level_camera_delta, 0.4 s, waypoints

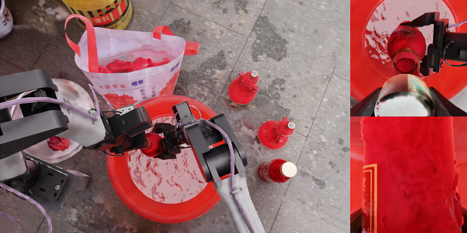R -74 997 138, -74 65 -17, 21 -2 -98, 77. L -114 829 127, 24 97 4, 96 -24 17, 45. Camera 1146, 0 97 24, 100 0 0

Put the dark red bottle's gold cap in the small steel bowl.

R499498501500500501459 L498499503501500500455
